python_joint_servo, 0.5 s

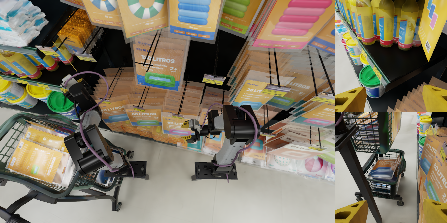R joints 1 107 27 -10 -76 -87, 195 -68 878, -1 97 -25, 100 0 -5, 58. L joints 29 84 42 29 -16 -7, 366 483 1061, 69 69 -22, 72 -70 6, 57. Camera -78 4 1736, 42 2 -91, 2 -100 -1
right.servo_j([0.013, 1.864, 0.465, -0.173, -1.320, -1.521])
right.gripper.move(0.058)
left.servo_j([0.500, 1.473, 0.736, 0.507, -0.278, -0.120])
left.gripper.move(0.057)

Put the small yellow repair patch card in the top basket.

right.gripper.move(0.059)
left.servo_j([0.498, 1.462, 0.713, 0.581, -0.220, -0.096])
